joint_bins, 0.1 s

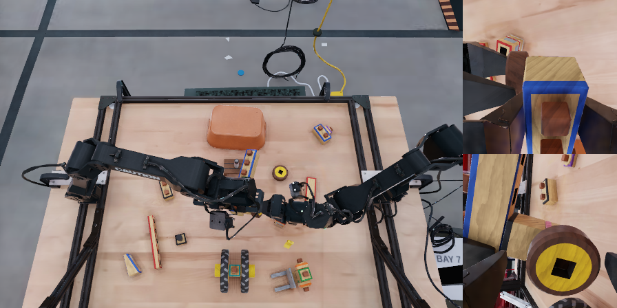R joints 25 86 33 24 35 99, -74 -73 146, 22 90 -39, 6 -41 -91, 74. L joints -11 116 109 -61 -8 91, -71 -13 188, 6 -40 -92, 21 90 -38, 31. Camera -298 -4 1021, 41 1 -91, 0 -100 -1

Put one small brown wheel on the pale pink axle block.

132 120 126 121 132 130 237 129 127 126 128 131 122 0
